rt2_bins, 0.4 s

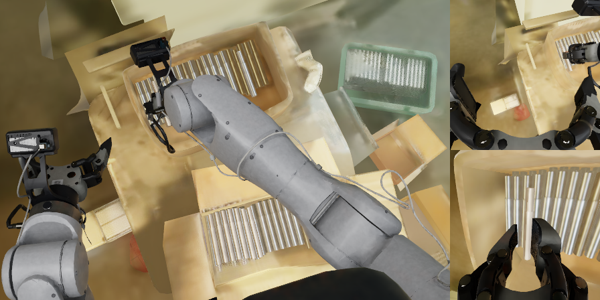R 540 81 59, 33 30 -89, 13 -95 -27, 17. L 457 233 245, 81 -15 -56, -16 -99 2, 121. Camera 227 28 1170, 16 -4 -99, -26 -97 0

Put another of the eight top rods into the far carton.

0 97 118 176 130 129 127 222 128 128 128 128 128 128 0
